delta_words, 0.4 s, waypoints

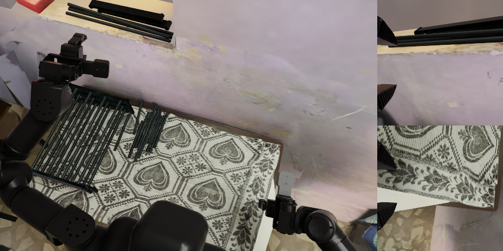R 298 1116 223, 5 94 33, 99 0 -16, 48. L -364 818 699, -3 55 84, -19 82 -54, 58. Camera 1303, 0 90 44, 100 0 0

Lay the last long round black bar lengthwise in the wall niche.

R open 1 L left 1 near 2 open 2
